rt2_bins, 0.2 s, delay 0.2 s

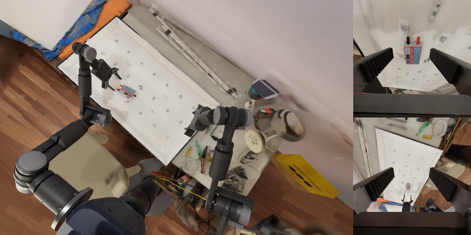R 542 15 384, -3 22 -97, -98 -18 -1, 73. L 507 512 115, 1 -32 -95, 99 16 -4, 73. Camera 382 -30 1317, 14 11 -98, 60 -80 0

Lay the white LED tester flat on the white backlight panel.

0 128 128 128 128 128 128 1 128 128 127 128 128 128 0
